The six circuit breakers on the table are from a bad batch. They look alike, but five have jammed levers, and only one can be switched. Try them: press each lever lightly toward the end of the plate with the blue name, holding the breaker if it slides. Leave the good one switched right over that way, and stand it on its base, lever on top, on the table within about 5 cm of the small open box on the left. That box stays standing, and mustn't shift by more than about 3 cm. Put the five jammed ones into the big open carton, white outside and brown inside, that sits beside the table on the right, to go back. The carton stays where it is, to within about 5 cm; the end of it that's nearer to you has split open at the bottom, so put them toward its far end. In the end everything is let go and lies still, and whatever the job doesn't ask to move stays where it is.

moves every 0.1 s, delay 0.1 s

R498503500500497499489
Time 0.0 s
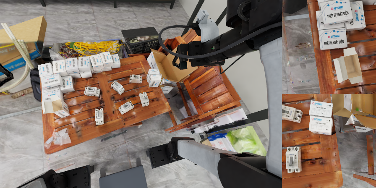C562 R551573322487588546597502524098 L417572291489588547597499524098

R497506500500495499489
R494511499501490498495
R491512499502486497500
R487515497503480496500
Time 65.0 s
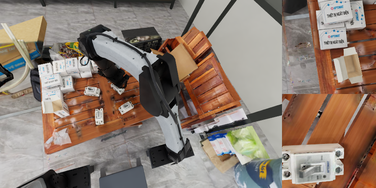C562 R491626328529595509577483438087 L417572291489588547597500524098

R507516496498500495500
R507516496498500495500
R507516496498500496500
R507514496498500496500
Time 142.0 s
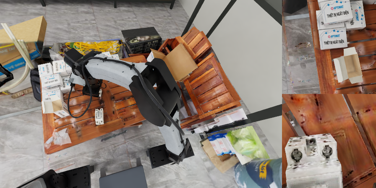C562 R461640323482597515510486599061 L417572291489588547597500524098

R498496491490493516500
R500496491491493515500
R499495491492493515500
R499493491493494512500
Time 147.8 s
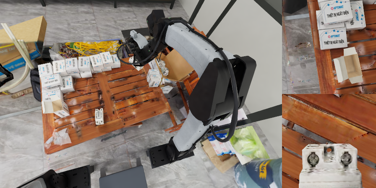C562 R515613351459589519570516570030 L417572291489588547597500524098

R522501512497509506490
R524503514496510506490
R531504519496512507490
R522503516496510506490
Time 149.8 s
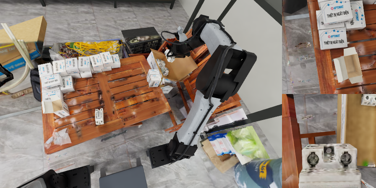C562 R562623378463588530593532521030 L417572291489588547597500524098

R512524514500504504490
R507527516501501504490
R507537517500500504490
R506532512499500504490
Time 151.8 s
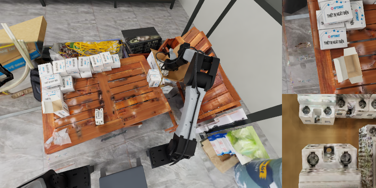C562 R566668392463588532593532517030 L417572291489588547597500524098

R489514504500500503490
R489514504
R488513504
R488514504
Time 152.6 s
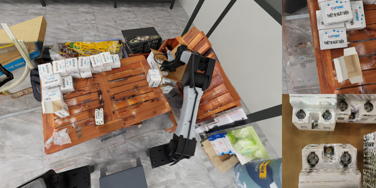C562 R565673393463587532593533517030 L417572291489588547597500524098

R493505502
R492505502
R492506502
R492505502
R493505502
R492506502
R492506502
R492505502
R493506502
R493506502
R492505502
R492506502
R492505502
R492506502
R493506502
R492506502
R492505502
R492506502
R492506502
R492505502
R493505502
R492506502
R492505502500499502516
R492506502500499502516
R493506502500499502514
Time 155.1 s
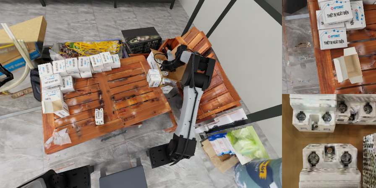C562 R565673393463587532593533517045 L417572291489588547597500524098

R492506501
R492507501
R492507500
R495500499
R497493497
R502479493
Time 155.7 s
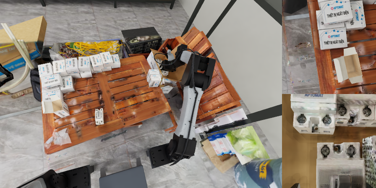C562 R565672393463587532593533517045 L417572291489588547597500524098

R506464491
R508442490502496502500
R510426490504494501500
R506417490507488500500
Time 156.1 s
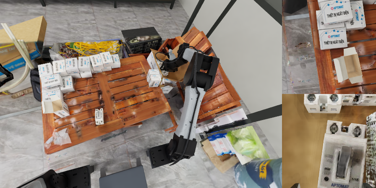C562 R566663387462589525592535515045 L417572291489588547597500524098

R501416492508482500500
R496416493510478499500
R494417494511476499500
R489420488511476499500
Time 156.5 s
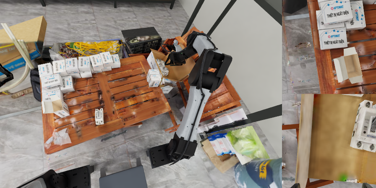C562 R566640380459590516589535530045 L417572291489588547597500524098

R484424485512476499500
R477441480511478499500
R473453478510480500500
R467463473507481500500
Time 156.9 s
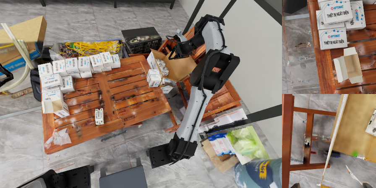C562 R563621374458590514582530549045 L417572291489588547597500524098

R473477478504485501500
R473488476502486501540
R471494471501486501540
R465494467502485501521
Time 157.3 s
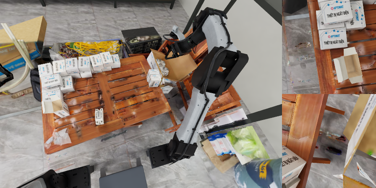C562 R555617366457590509574530560084 L417572291489588547597500524098

R472491476503488501500
R473491476504488500500
R472496473503488500500
R467499466502486500500
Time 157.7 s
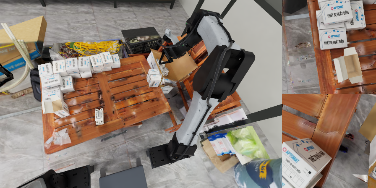C562 R546616358457590505567528569087 L417572291489588547597500524098

R473498474502488500500
R474497475502488500500
R473499473502488500500
R468500466501486500500
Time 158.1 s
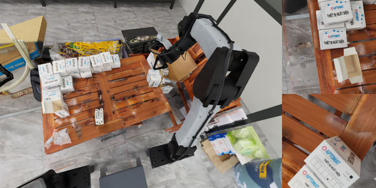C562 R538616350458591500559527576087 L417572291489588547597500524098

R474498474502489500500
R475498474502489500500
R474500472502489500500
R469502465501486500500
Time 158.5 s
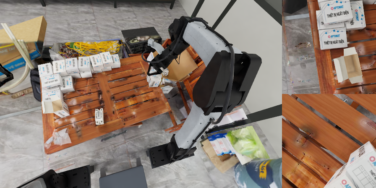C562 R529617341459591496550526583087 L417572291489588547597500524098

R475500473501489500500
R476500473501489500500
R474501471501489500500
R469502465501487500500
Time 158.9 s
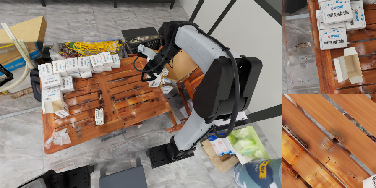C562 R521617333461592492540525588087 L417572291489588547597500524098

R476500473501490500500
R478500473501490500500
R476502471500490500500
R470503465500488500500
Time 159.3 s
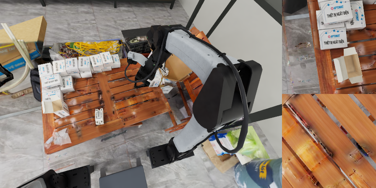C562 R512618324464592488529523593087 L417572291489588547597500524098

R477502473500491500500
R479501473500492500500
R477502471500492499500
R471502464499490499500
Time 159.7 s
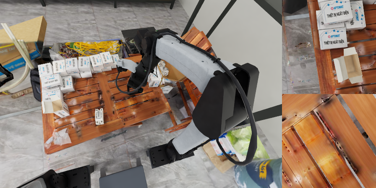C562 R504619316466593485517522596087 L417572291489588547597500524098

R478502472499493500500
R480502473499493500500
R478502470499492499500
R472503464499489499500
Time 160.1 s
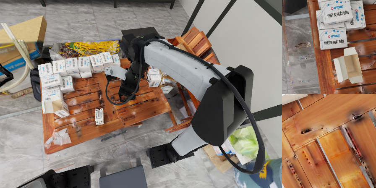C562 R496619308469593481506522597087 L417572291489588547597500524098

R479502472499493500500
R480503473499493499500
R478504471499492499500
R472504465499490499500
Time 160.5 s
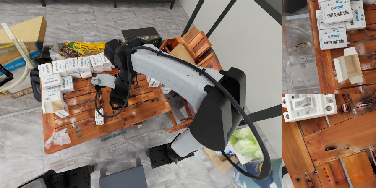C562 R488619299473594479495521598087 L417572291489588547597500524098

R479504474499493499500
R479511480499495499500
R478517484499496499500
R478520482498495498500
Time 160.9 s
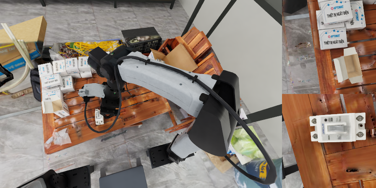C562 R480621291474594478486519597087 L417572291489588547597500524098

R483519483498496497500
R488515488498497498500
R491514493
R493515495
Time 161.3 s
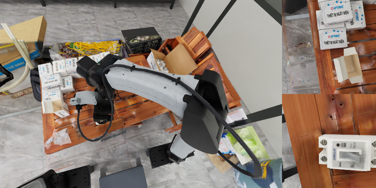C562 R476625288476594476482520596087 L417572291489588547597500524098

R495517495
R497517494497501498500
R500519493497501497500
R501520492497500497500
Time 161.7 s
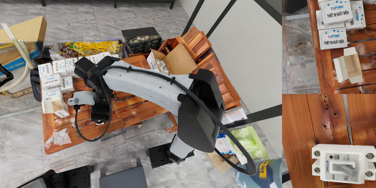C562 R473627289474594478482518597087 L417572291489588547597500524098

R501520492496500496500
R502518492496500496500
R502515493497500497500
R502512493497500498500
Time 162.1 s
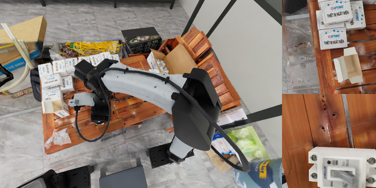C562 R473629289475594477482519597087 L417572291489588547597500524098

R503511492497500497500
R503511492497500497500
R503510492497500497500
R503510492497500497500
R503510492497500497500
R503510493497500497500
R503510493497500497500
R503510493497500498500
R503510493497500498500
R503510492497500497500
R503510493497500497500
R503510493497500498500
R503510493497500498500
R503510493497500497500
R503509493497500497500
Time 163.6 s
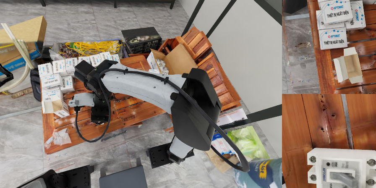C562 R473630288475594477482518597087 L417572291489588547597500524098

R502509493497500498500
R502509493497500498500
R502509493497500498500
R503509493497500498500
R503509493497500498500
R502508493497500498500
R501507494497500498500
R501507494497500498500
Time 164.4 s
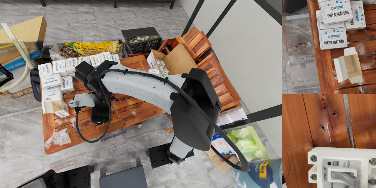C562 R473631288476594477482519597087 L417572291489588547597500524098

R500508491497500498500
R500508489497500499500
R500508489497500499500
R501508489497501498500
R500506490
R500506491
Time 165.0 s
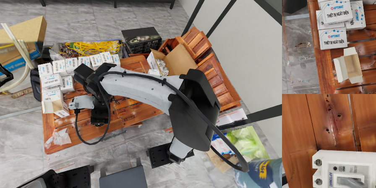C562 R473632286476594477483520596087 L417572291489588547597500524098

R501506493
R502503497
R501501499
hold
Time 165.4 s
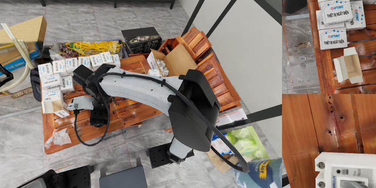C562 R473632286476594476483520597087 L417572291489588547597500524098

hold
hold
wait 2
R498499500
R498498500
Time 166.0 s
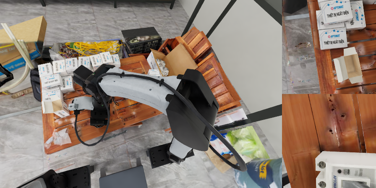C562 R473632286477594476483521596087 L417572291489588547597500524098

R498499500
hold
hold
R499499499500499501489
R499499499500499501489
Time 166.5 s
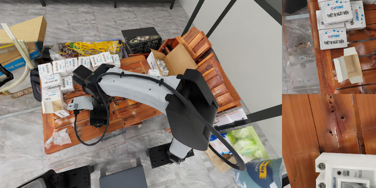C562 R472632286477594475483521596082 L417572291489588547597500524098

R500499499500500501494
hold
hold
hold
R501499499499499500488
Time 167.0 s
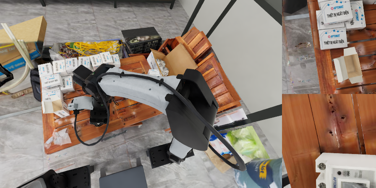C562 R472632286477594475483521596076 L417572291489588547597500524098

R501499499499499500488
R500499499500500500494
hold
hold
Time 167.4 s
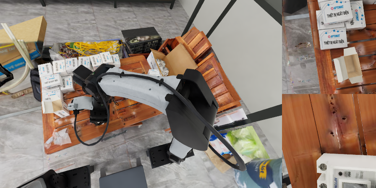C562 R472632285477594475483521596065 L417572291489588547597500524098

hold
R501499500500500500493
R501499500500500500493
hold
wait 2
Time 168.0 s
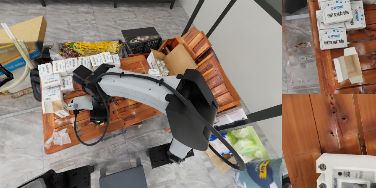C562 R472632285477594475483521596058 L417572291489588547597500524098

hold
R500500500500500500494
R500500500500500500494
hold
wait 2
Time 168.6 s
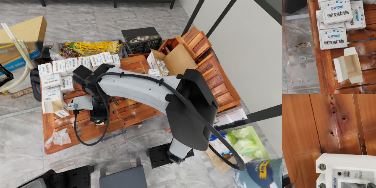C562 R472632285477594475483521596053 L417572291489588547597500524098

hold
R500499500500500500493
R500499500500500500493
hold
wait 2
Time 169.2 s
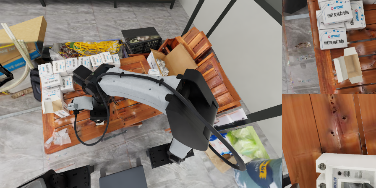C562 R472632285477594475483522596046 L417572291489588547597500524098

hold
R499499501501500501493
R499499501500500501493
R500500500
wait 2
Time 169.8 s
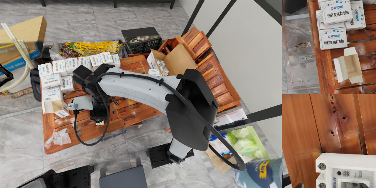C562 R472632285477594474483522596040 L417572291489588547597500524098

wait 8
R501500500501500500493
R501500500501500500493
hold
hold
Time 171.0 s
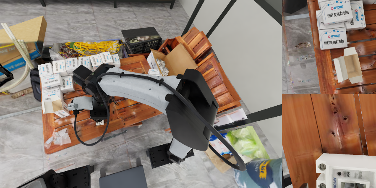C562 R472632285477594474483522596033 L417572291489588547597500524098

hold
hold
R501500500500500500494
R501500500500500500494
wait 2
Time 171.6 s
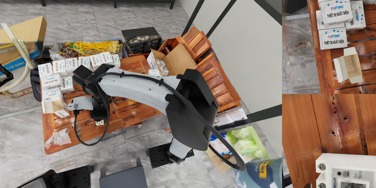C562 R472632285477594474483522596028 L417572291489588547597500524098

hold
hold
R501500500500500500493
R501500500500500500493
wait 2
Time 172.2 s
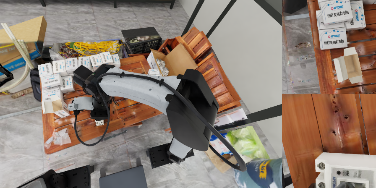C562 R473632285477594474483522596022 L417572291489588547597500524098

hold
hold
R500500500500500500493
R500500500500500500493
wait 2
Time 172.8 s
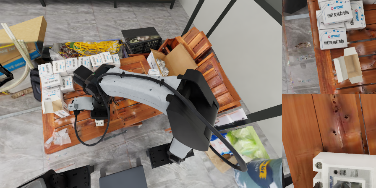C562 R473632285477594474483522596015 L417572291489588547597500524098

hold
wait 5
R500500500495520494540
R500500500490540489540
R500500500486557484525
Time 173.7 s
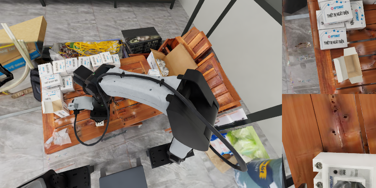C562 R473632285477594474496525597054 L417572291489588547597500524098

R500500500484566482507
R500500500483570481500
R500500500482572480500
R500500500482573480500
